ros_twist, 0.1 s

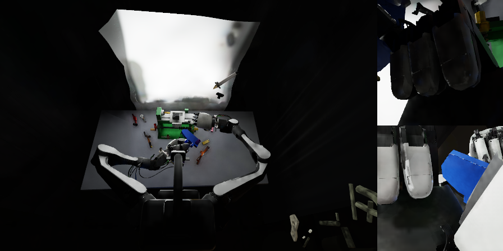R 478 -112 206, -2 45 -89, -14 -89 -44, 88, tips 34 132 70, 39 17 79, 26 76 4, 40 74 -8, 53 73 -26. L 323 -53 248, 33 -58 74, 76 -31 -57, 17, tips 37 -94 69, 36 -51 71, 20 -73 12, 33 -72 -2, 47 -71 -16. Camera -172 -18 1301, 51 -3 -86, -1 -100 2

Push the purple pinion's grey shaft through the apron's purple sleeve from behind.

right_twist: {linear: {x: -0.029, y: -0.003, z: -0.005}, angular: {x: -0.29, y: -0.36, z: 0.50}}
right_gripper: {position: 0.094}
right_thumb: {thumb_x: -0.003, thumb_y: 0.010, thumb_z: -0.001}
right_index: {index_x: -0.002, index_y: -0.010, index_z: 0.000}
right_middle: {middle_x: 0.000, middle_y: 0.000, middle_z: 0.000}
right_ring: {ring_x: 0.000, ring_y: 0.000, ring_z: 0.000}
right_little: {little_x: 0.000, little_y: 0.000, little_z: 0.000}
left_twist: {linear: {x: 0.022, y: 0.015, z: -0.033}, angular: {x: -0.19, y: 0.63, z: 0.28}}
left_gripper: {position: 0.000}
left_thumb: {thumb_x: 0.000, thumb_y: 0.000, thumb_z: 0.000}
left_index: {index_x: 0.000, index_y: 0.000, index_z: 0.000}
left_middle: {middle_x: 0.000, middle_y: 0.000, middle_z: 0.000}
left_ring: {ring_x: 0.000, ring_y: 0.000, ring_z: 0.000}
left_little: {little_x: 0.000, little_y: 0.000, little_z: 0.000}
